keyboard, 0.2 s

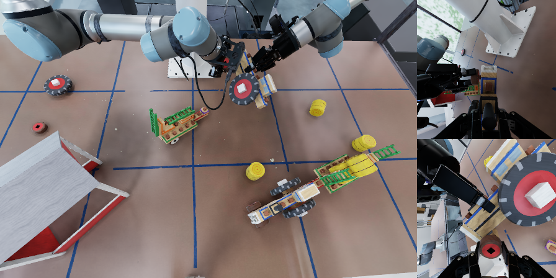R 92 484 554, 41 76 50, -31 63 -71, 52. L 182 486 521, -72 66 -19, 57 73 37, 32. Camera 700, 4 90 42, 100 -5 0

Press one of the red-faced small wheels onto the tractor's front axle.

R> x10 L> a1 r1 x10
